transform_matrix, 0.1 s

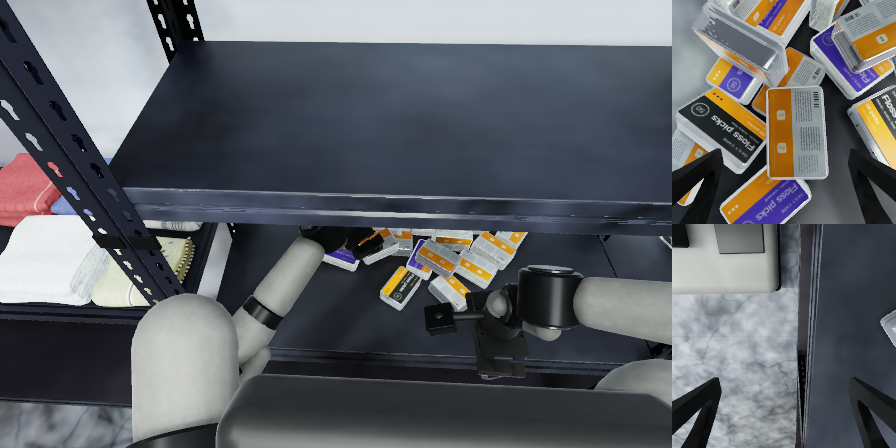R 235 -183 139, -4 0 -100, 100 -2 -4, 90. L 499 7 102, 34 -47 -81, -87 -48 -8, 89. Camera -33 41 783, 63 4 -78, 5 -100 -1
right matrix: 0.018 0.999 -0.037 0.235 1.000 -0.018 -0.003 -0.183 -0.004 -0.037 -0.999 0.139; gripper: 0.090
left matrix: 0.349 -0.874 0.338 0.499 -0.739 -0.479 -0.474 0.007 0.577 -0.084 -0.813 0.102; gripper: 0.089

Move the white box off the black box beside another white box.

right matrix: 0.017 0.999 -0.037 0.232 1.000 -0.018 -0.003 -0.183 -0.004 -0.037 -0.999 0.138
left matrix: 0.409 -0.859 0.307 0.497 -0.698 -0.511 -0.501 0.009 0.587 -0.009 -0.809 0.090
